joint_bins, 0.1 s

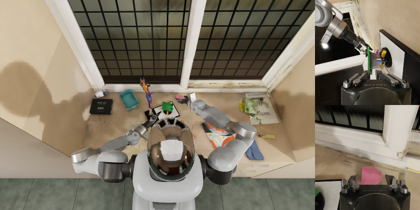R joints -17 51 -48 76 74 -18 12, 666 -141 36, 69 33 -65, 39 -92 -6, 69. L joints 53 -43 35 -96 59 16 -16, 492 31 89, 75 -64 -16, 2 26 -96, 15. Camera -151 26 1309, 50 2 -86, 0 -100 -2

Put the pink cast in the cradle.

128 129 128 126 128 129 127 172 128 128 128 128 128 128 128 34
